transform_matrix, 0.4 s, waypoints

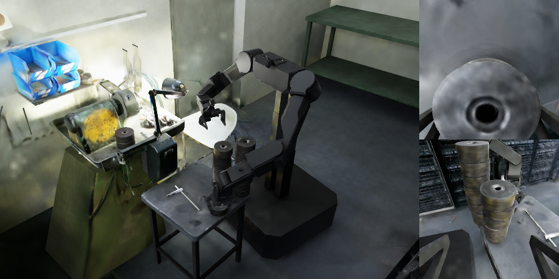R 285 -129 269, 20 92 -33, 98 -22 -1, 100. L 476 189 23, -5 -22 -97, -98 20 0, 100. Camera 1242 1261 1332, -45 -69 -56, -83 55 0
right matrix: 0.077 0.976 0.203 0.285 0.325 -0.217 0.920 -0.129 0.942 -0.005 -0.334 0.269; gripper: 0.100
left matrix: -0.197 -0.979 -0.049 0.476 -0.954 0.203 -0.223 0.189 0.228 0.002 -0.974 0.023; gripper: 0.100

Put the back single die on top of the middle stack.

right matrix: 0.078 0.976 0.203 0.286 0.325 -0.218 0.920 -0.129 0.943 -0.006 -0.334 0.269
left matrix: -0.198 -0.979 -0.051 0.475 -0.949 0.205 -0.238 0.180 0.244 0.001 -0.970 0.025
